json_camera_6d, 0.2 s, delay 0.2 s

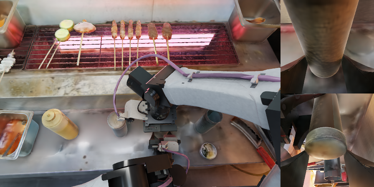R 97 93 584, 5 45 89, -1 -89 45, 61. L 84 155 688, 1 -86 51, 100 1 0, 58. Camera 708, 1 -46 -89
{"right": {"position": [0.097, 0.093, 0.584], "rotation": [-0.999, 0.030, 0.044, -0.007, -0.892, 0.451], "gripper": 0.061}, "left": {"position": [0.084, 0.155, 0.688], "rotation": [0.005, -0.512, -0.859, 1.000, 0.007, 0.001], "gripper": 0.058}}

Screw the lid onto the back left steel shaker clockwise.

{"right": {"position": [0.095, 0.096, 0.585], "rotation": [-0.957, -0.241, 0.164, 0.289, -0.854, 0.433], "gripper": 0.049}, "left": {"position": [0.084, 0.155, 0.688], "rotation": [0.005, -0.512, -0.859, 1.000, 0.008, 0.002], "gripper": 0.044}}
